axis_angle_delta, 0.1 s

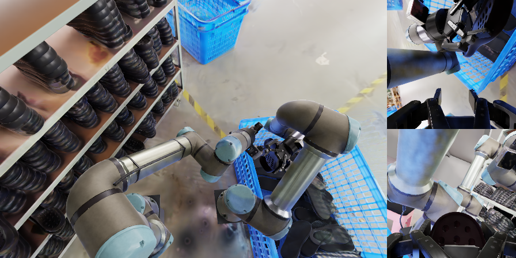R 138 -379 578, -53 84 -6, 75 51 42, 85. L 270 -325 661, 51 -56 -65, -28 61 -74, 50. Camera -117 -40 1452, 47 -2 -88, -8 -100 -2

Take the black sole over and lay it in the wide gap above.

right position: 0.0 0.0 0.0; gripper: 7.5
left position: -9.1 -1.1 -2.5; rotation: 0.19 0.30 -0.94 12.7; gripper: 5.0
